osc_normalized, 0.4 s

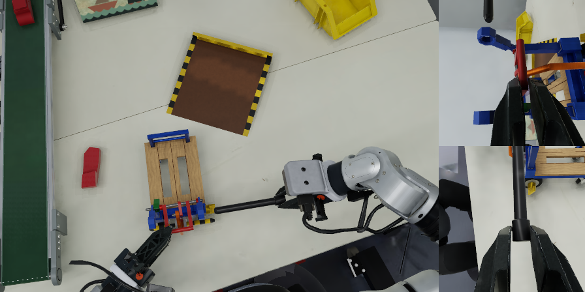R 218 -122 169, 12 70 -70, 98 -18 -1, 15. L 236 74 135, 51 -86 -3, -4 1 -100, 7. Camera 78 37 947, 32 -11 -94, -33 -94 0

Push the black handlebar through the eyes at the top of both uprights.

[0.008, 0.070, -0.001, 0.005, -0.005, -0.009, 1.00, 0.000, 0.000, 0.000, 0.000, 0.000, 0.000, 1.00]
